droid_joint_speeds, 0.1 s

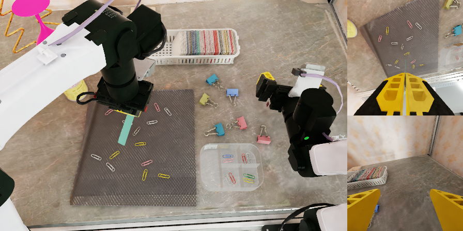R joints 4 89 14 60 11 10, 365 -309 107, 96 -12 -25, -15 -98 -12, 93. L joints -37 109 103 -84 0 -21, 268 72 166, 0 0 -100, -34 -94 0, 1. Camera -21 -11 703, 45 -1 -89, -5 -100 -1

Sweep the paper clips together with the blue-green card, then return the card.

[0.00, 0.00, 0.00, 0.00, 0.00, 0.00, 0.00, -0.12, 0.66, 0.64, -0.07, -0.24, 1.55, 1.00]
